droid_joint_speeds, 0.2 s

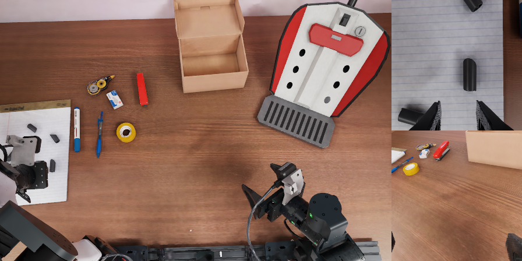R joints 20 0 9 -32 -16 4, 176 -131 146, 73 58 -37, 55 -81 -18, 93. L joints 47 87 46 -33 14 44, 232 439 58, 36 3 -93, 4 -100 -2, 29. Camera 18 25 913, 35 -1 -94, -3 -100 0

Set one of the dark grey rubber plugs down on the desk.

[0.00, 0.00, 0.00, 0.00, 0.00, 0.00, 0.00, 0.00, 0.00, 0.02, 0.00, 0.00, -0.01, 0.70]
